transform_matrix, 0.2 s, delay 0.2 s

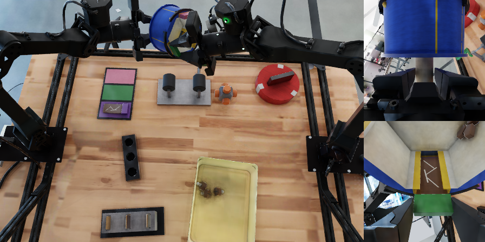R 208 29 265, 10 92 -39, -18 -37 -91, 37. L 318 86 226, 34 -91 -22, -54 0 -84, 30. Camera -232 -10 863, 37 3 -93, 4 -100 -1
right matrix: 0.978 -0.180 0.104 0.208 -0.164 -0.366 0.916 0.029 -0.127 -0.913 -0.387 0.265; gripper: 0.037
left matrix: -0.769 -0.543 0.337 0.318 -0.404 0.003 -0.915 0.086 0.495 -0.840 -0.222 0.226; gripper: 0.030

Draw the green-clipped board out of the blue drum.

right matrix: 0.978 -0.182 0.105 0.175 -0.167 -0.368 0.915 -0.008 -0.128 -0.912 -0.390 0.286; gripper: 0.000
left matrix: -0.769 -0.543 0.337 0.318 -0.403 0.004 -0.915 0.086 0.496 -0.840 -0.221 0.226; gripper: 0.000
